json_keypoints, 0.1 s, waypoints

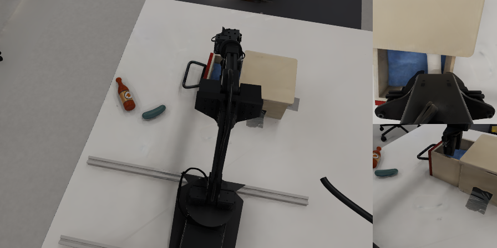R 340 34 104, -2 -2 -100, -99 -13 2, 31. Camera -197 7 867, 44 11 -89, 24 -97 0
{"arm": {"points": [342.1, 35.9, 223.7, 365.0, 37.1, 103.2, 314.3, 30.7, 104.3]}}

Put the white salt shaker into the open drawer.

{"arm": {"points": [314.3, 78.3, 240.8, 339.2, 85.6, 120.9, 291.1, 68.1, 120.7]}}
